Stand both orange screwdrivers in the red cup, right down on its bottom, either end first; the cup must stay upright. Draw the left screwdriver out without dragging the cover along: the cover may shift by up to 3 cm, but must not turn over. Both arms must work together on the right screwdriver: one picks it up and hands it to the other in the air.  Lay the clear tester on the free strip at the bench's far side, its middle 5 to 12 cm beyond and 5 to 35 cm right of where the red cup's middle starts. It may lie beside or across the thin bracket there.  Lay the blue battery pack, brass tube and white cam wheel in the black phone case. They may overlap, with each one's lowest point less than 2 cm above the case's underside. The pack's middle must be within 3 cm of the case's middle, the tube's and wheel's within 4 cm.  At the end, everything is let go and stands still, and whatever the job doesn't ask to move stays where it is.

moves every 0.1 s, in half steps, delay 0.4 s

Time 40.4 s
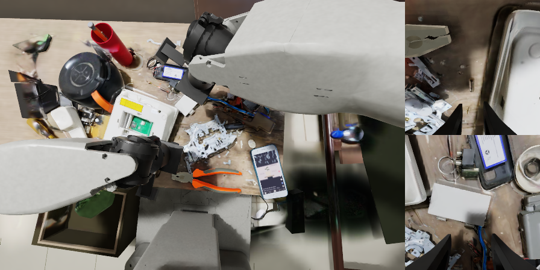C584 R493610290482598512553500585042e597521243 L470621249501600505404500527021e364548229

R543504461498516502500e540520445
R549502455500522500500
R552500438498524500500
R539502453498516500500
R543502461498516500500
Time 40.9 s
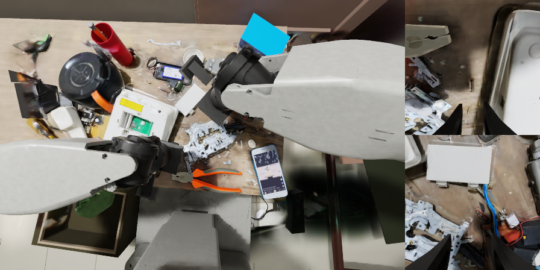C584 R504610280484598514565499576042e608524231 L470621249501600505404500527021e364548229

R549498459500522500500
R550494442498524502500e545502427
R543500457498516500500e534506440
R545512455498514500500
R551516450500516500500
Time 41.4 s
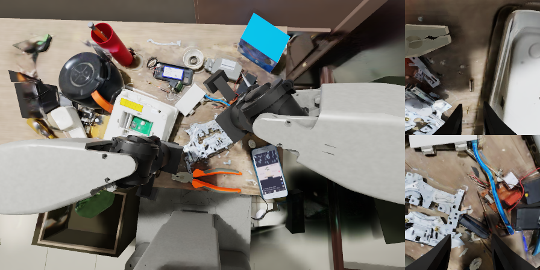C584 R514609270487598517577499564041e617525220 L470621249501600505404500527021e364548229

R549510447500516502500
R541512459498510500500
R530522476e513508459
R519528485500504500500e504518468
R513534479
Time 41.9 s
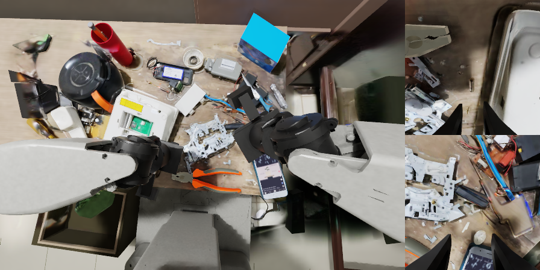C584 R524609260487597519585501553041e624524207 L470621249501600505404500527021e364548229

R514534473
R515524485
R512514495
R506512500
R500514500e495516492
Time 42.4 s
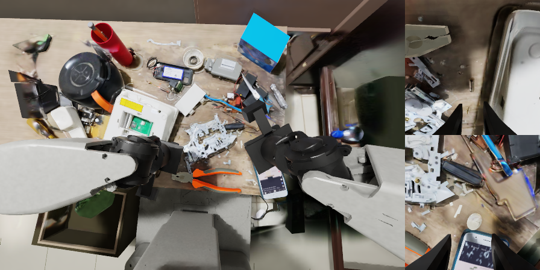C584 R530614254488598519587501550041e628525198 L470621249501600505404500527021e364548229

R498516502e493520492
R498522496
R497520492
R496510496
R498504498
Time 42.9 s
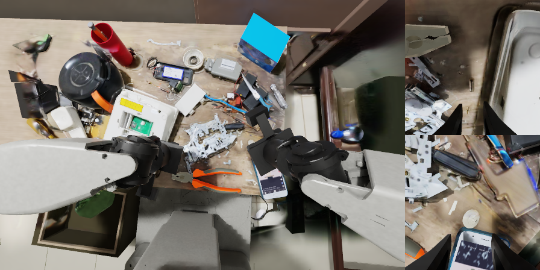C584 R532617254489597519587500548041e628525196 L470621249501600505404500527021e364548229

hold
hold
R498506500 L500504500
R498510500 L502510500
R496514500 L502514500
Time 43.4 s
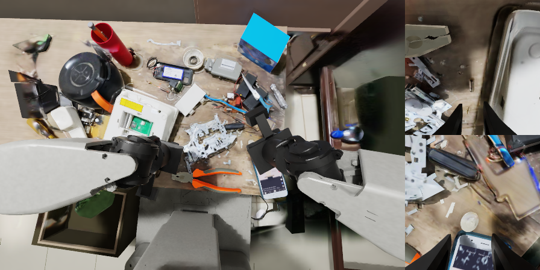C584 R532620254489598519588500548041e627527195 L470621249501600505404500527021e364548229

R494516498 L502516498
R494516500 L502518498
R494516500 L500518496
R494512500 L500514498
R494514500 L500514498e503514486
R494514500 L502516500e505516486
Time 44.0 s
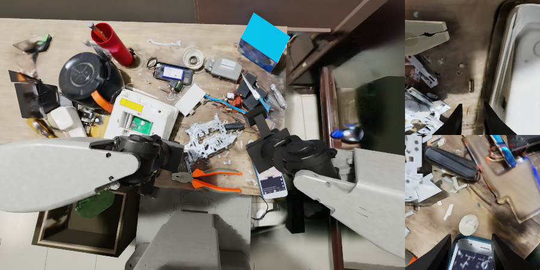C584 R532622254489598519587500549041e627528196 L471623249501600506404499527021e365549229

R496516502 L502520494
R496518500 L502520494
R496514502e494516496 L502512498
R496514500e494516494 L500510498
R496516496 L502508498
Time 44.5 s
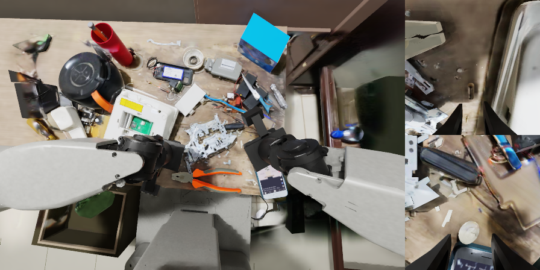C584 R532625255489598519587500549041e626530197 L471626250501600506404499527021e365551227

R496516498 L500510500
R496514500 L500506498
R496514498 L500504496
R498512498
R498512496
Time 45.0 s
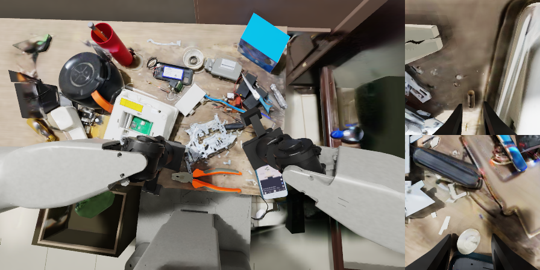C584 R532628256489598519588500548041e625532196 L471628250501600506404499527021e366552227

R500500500 L500500500
hold
hold
hold
R500502500500500500460 L500500498
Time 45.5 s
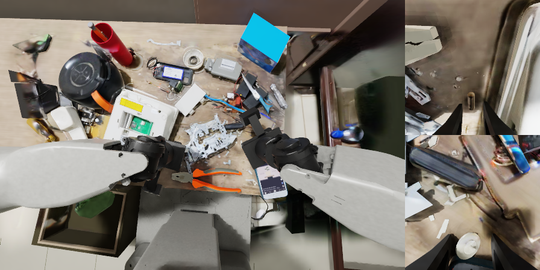C584 R531629256489598519587500549041e624533196 L471629250501600506404499527021e366552227

R500502500500500500460 L500502494
R502502502502500498473 L502504494
R502502502502500498480 L499508492
R502502502500500498480 L502508494
R502500502500500500480 L502508498
L500508500
L500508500
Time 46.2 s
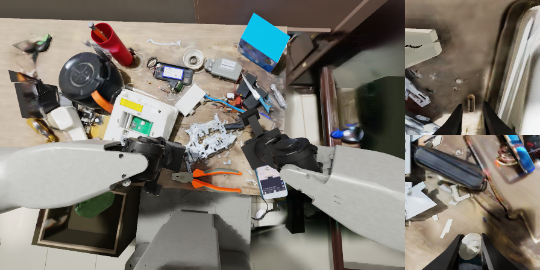C584 R531629255488598518587501549021e624533196 L471629249501600505404499528021e366552227

L500506498
L500504498e501508492
L500504498e501508492
L500506494
L500504498
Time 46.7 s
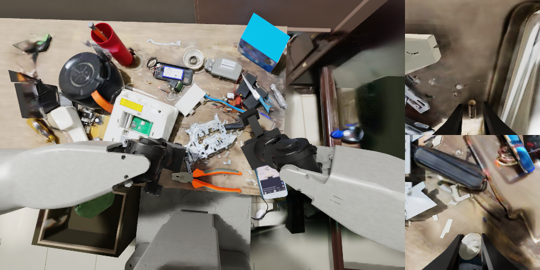C584 R531629255489598518587501549021e624533197 L471631249501600505404499528021e366553226

L500504498
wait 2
R502496502 L500504498500500500479
R502490502 L500504498500500500479
R492468507 L500504496500500500490
R483448513 L500502496500500500495
